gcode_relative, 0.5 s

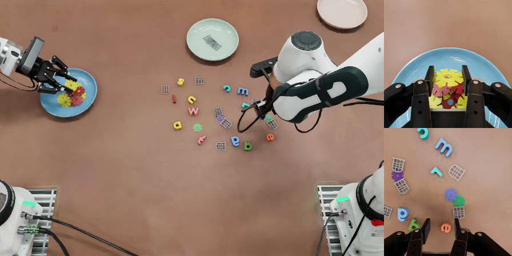R 288 -265 94, -2 5 -100, 37 -93 -5, 44. L 417 393 71, -17 -79 -59, -98 20 2, 40. Camera -214 -5 1083, 42 -1 -91, -2 -100 0

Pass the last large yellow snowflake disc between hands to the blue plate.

T1 G91 G1 X-5.2 Y-23.3 Z-18.2 A-1.2 B-0.4 C2.8 S44.1
T2 G91 G1 X0.6 Y10.3 Z-18.3 A1.3 B-0.3 C0.1 S0.1
